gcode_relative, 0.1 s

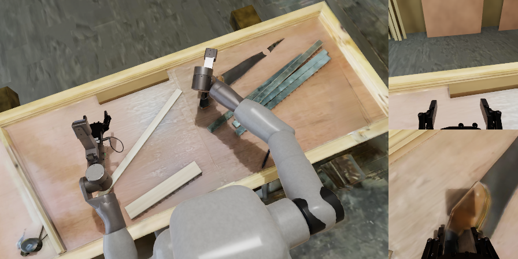R 585 -247 30, 28 -25 -93, -58 -81 4, 42. L 571 225 168, 95 -16 -27, -16 -99 3, 70. Camera 72 30 1124, 31 -13 -94, -38 -93 0

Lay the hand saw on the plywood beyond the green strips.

T1 G91 G1 X-0.3 Y-0.2 Z-0.5 A0.0 B0.1 C-0.1 S1.0
